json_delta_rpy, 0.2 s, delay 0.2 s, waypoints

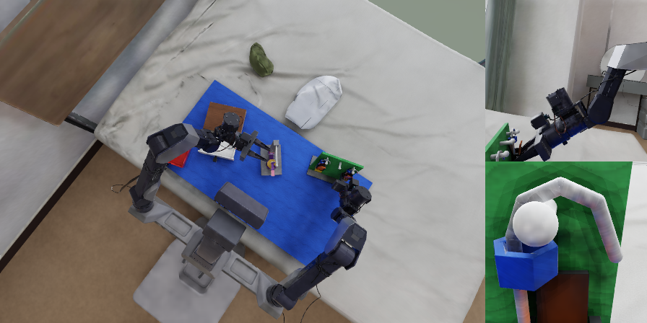R 545 -339 119, 77 17 -62, 22 -98 0, 37. L 392 9 305, 10 -99 -3, -98 -10 15, 36. Camera 208 -14 1204, 13 9 -99, 55 -83 -1

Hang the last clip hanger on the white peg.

{"right": {"position": {"x": -1.2, "y": 2.7, "z": -3.8}, "rotation": {"roll": 0.1, "pitch": 0.5, "yaw": 0.4}, "grip": 0.53}, "left": {"position": {"x": 0.6, "y": 0.3, "z": 0.3}, "rotation": {"roll": 0.6, "pitch": 0.2, "yaw": 0.2}}}
